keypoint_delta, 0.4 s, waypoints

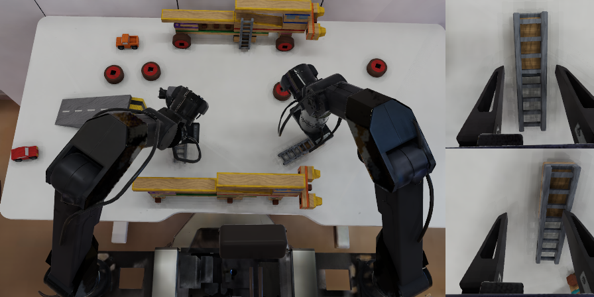R 215 898 347, 10 99 9, 53 2 -85, 53. L -104 906 349, 1 93 37, 100 1 -5, 49. Camera 954, 0 95 32, 100 0 0

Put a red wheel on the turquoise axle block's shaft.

R480499508510495521525496517 L502433479535495476533504513
